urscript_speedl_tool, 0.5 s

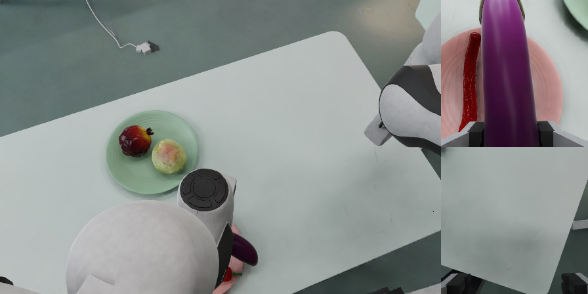R 321 651 367, 0 100 0, 76 0 65, 76. L -22 838 201, 0 100 0, 27 0 96, 39. Camera 921, 0 90 43, 100 0 0

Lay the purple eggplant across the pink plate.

speedl(in_tool([0.000, 0.000, 0.000, 0.00, 0.00, 0.00]), a=5) # right
rq_move(0) # right
speedl(in_tool([-0.001, 0.001, 0.046, 0.00, 0.00, 0.00]), a=5) # left
rq_move(151) # left
